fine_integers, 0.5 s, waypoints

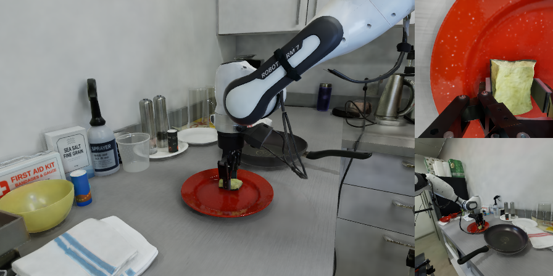R 686 -1 21, 0 1 -100, -6 100 1, 47. Camera 422 594 387, 47 -82 -33, -87 -49 -2
68628,-102,2070,965,-31384,-91,4693

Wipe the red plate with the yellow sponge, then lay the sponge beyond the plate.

68151,869,1900,658,-31419,3,757
